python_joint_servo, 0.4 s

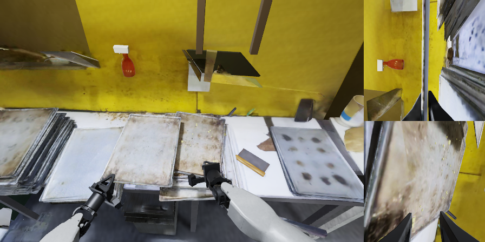R joints -12 -25 46 92 60 -30 23, 605 -39 126, 84 18 -51, 50 11 86, 31. L joints -8 45 -21 -77 -53 -14 -35, 556 381 129, 92 -39 3, 2 -2 -100, 6. Torso joints -100. Base. Camera 157 60 858, 71 1 -70, -1 -100 -2
right.servo_j([-0.217, -0.439, 0.809, 1.610, 1.053, -0.532, 0.397])
right.gripper.move(0.031)
left.servo_j([-0.131, 0.784, -0.374, -1.341, -0.933, -0.247, -0.607])
left.gripper.move(0.006)
torso.move(-0.100)
base.move(0.000, 0.000, 0.000)

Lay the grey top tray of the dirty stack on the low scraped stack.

right.servo_j([-0.316, -0.364, 0.805, 1.458, 1.035, -0.474, 0.403])
right.gripper.move(0.032)
left.servo_j([-0.156, 0.828, -0.342, -1.284, -0.910, -0.297, -0.660])
left.gripper.move(0.000)
